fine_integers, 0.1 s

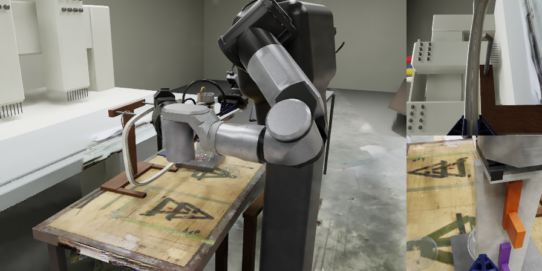R 272 -159 171, 1 95 -31, 100 -1 1, 0. L 291 187 266, 69 -72 -2, -3 0 -100, 9. Camera -344 993 497, 49 -82 -30, -86 -52 0
27226,-15901,17122,-14411,-14317,-10574,0,29079,18730,26637,-7395,17889,-17766,938

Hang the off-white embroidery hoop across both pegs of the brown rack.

27248,-15886,17147,-14401,-14324,-10567,0,29257,18105,26909,-7060,17864,-17789,0
